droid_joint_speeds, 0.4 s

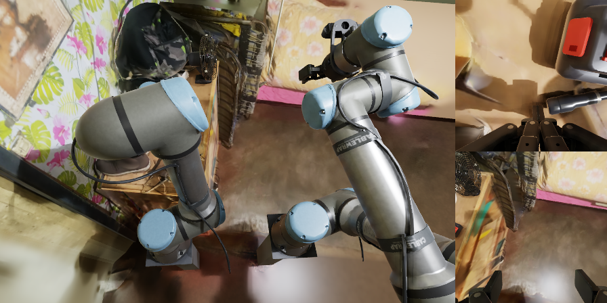R joints -72 -54 -112 -77 84 14, 375 -276 429, 48 2 -88, 3 -100 -1, 87. L joints -68 -103 -130 -41 93 30, 434 272 16, -5 1 -100, -14 -99 0, 0. Camera -169 31 988, 48 -3 -87, -5 -100 1

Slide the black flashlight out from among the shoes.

[0.00, 0.00, 0.00, 0.00, 0.00, 0.00, 0.01, -0.02, 0.03, 0.01, -0.03, 0.00, -0.01, 1.00]
